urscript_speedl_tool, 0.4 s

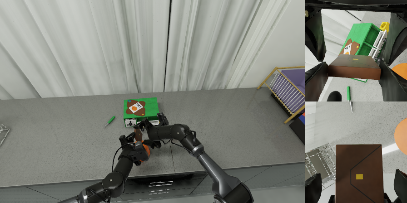R -57 636 360, -78 57 28, 43 80 -43, 85. L -71 629 329, 26 32 91, 42 81 -41, 58. Camera 854, 0 75 66, 100 0 0

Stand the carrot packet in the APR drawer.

speedl(in_tool([0.025, 0.026, -0.124, -0.07, 0.18, -0.35]), a=5) # right
rq_move(36) # right
speedl(in_tool([-0.004, 0.000, 0.016, -0.01, -0.03, -0.17]), a=5) # left
rq_move(125) # left
